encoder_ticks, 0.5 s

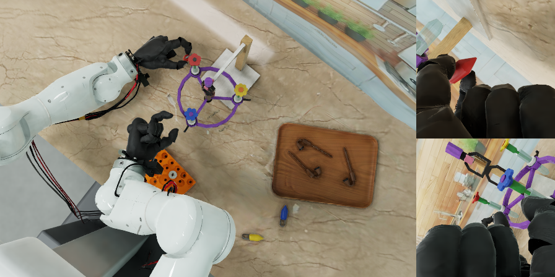R joints 6 -100 -52 -108 -81 27 79, 425 40 186, 82 -50 -28, -52 -85 0, 26, tips -29 -116 187, -10 -154 199, -24 -119 109, -11 -114 98, 0 -120 88. L joints 57 -65 -35 -44 4 -24 24, 603 137 86, 29 -92 -26, 95 31 -4, 15, tips -35 140 199, -28 156 191, -32 128 106, -16 126 95, -5 130 83. Camera 352 -123 1292, 9 6 -99, 61 -79 0
2120,911,1453,824,1131,2357,2943,26,-29,-116,187,-10,-154,199,-24,-119,109,-11,-114,98,0,-120,88,2696,1310,1654,1544,2089,1773,2326,15,-35,140,199,-28,156,191,-32,128,106,-16,126,95,-5,130,83

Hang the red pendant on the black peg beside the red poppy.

2120,911,1453,824,1131,2357,2943,28,-28,-116,187,-10,-154,199,-24,-119,109,-11,-114,98,0,-120,88,2713,1316,1657,1498,2090,1805,2333,0,-36,140,199,-29,156,191,-32,128,106,-16,126,95,-5,130,83
